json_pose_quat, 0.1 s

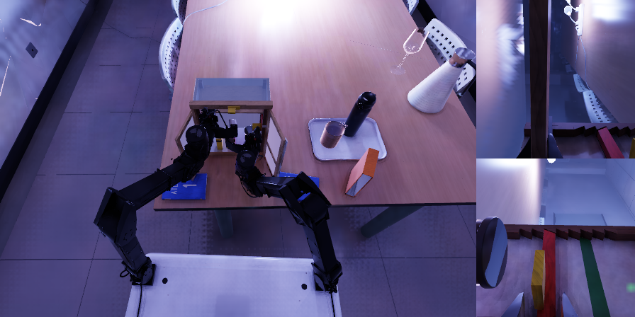R 491 -78 161, 97 -26 1, -1 -1 100, 24. L 496 78 281, 99 -16 0, 0 1 -100, 7. Camera -100 -38 962, 51 3 -86, 3 -100 -2
{"right": {"position": [0.491, -0.078, 0.161], "rotation": [0.561, 0.561, 0.427, 0.434], "gripper": 0.024}, "left": {"position": [0.496, 0.078, 0.281], "rotation": [0.460, -0.455, 0.540, -0.539], "gripper": 0.007}}

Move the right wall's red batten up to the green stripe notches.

{"right": {"position": [0.501, -0.079, 0.158], "rotation": [0.557, 0.560, 0.431, 0.437]}, "left": {"rotation": [0.460, -0.455, 0.540, -0.538], "gripper": 0.000}}
